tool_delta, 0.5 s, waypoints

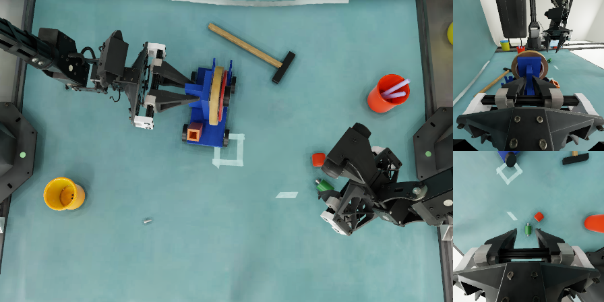R 201 707 89, -34 91 24, 64 4 77, 46. L -55 695 257, 99 11 -13, -13 0 -99, 12. Camera 782, 1 98 21, 100 -1 0

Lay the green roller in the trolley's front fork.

R474502554496502500499 L500500500500500500488
